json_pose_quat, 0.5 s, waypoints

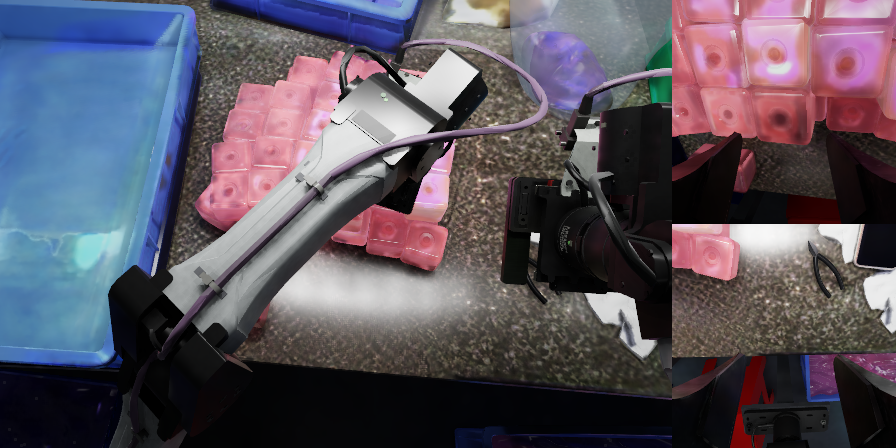R 284 -227 223, 47 -6 -88, -3 -100 5, 72. L 398 -19 148, 46 16 -87, -16 -95 -26, 69. Camera 111 -11 705, 38 2 -92, 6 -100 0
{"right": {"position": [0.284, -0.227, 0.223], "rotation": [0.028, 0.969, -0.007, 0.244], "gripper": 0.072}, "left": {"position": [0.398, -0.019, 0.148], "rotation": [0.110, -0.962, 0.107, -0.226], "gripper": 0.069}}

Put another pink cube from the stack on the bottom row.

{"right": {"position": [0.280, -0.248, 0.247], "rotation": [0.000, 0.964, 0.016, 0.264]}, "left": {"position": [0.399, -0.019, 0.135], "rotation": [0.147, -0.959, 0.109, -0.216], "gripper": 0.070}}
